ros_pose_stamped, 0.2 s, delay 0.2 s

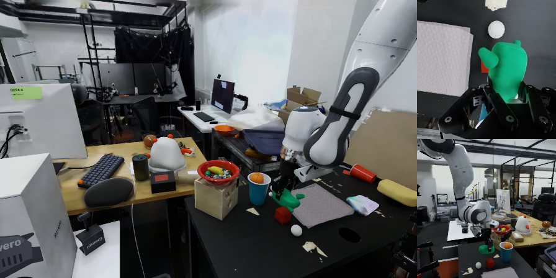R 552 -44 129, 10 -4 -99, 24 97 -2, 44. Camera 239 595 597, 72 -60 -35, -64 -77 0
pose: {position: {x: 0.5524, y: -0.0436, z: 0.1287}, orientation: {x: 0.119, y: 0.991, z: -0.015, w: 0.053}}
gripper: {position: 0.0442}

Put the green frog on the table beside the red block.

pose: {position: {x: 0.5773, y: 0.0192, z: 0.1047}, orientation: {x: 0.043, y: 0.997, z: -0.003, w: 0.068}}
gripper: {position: 0.0049}
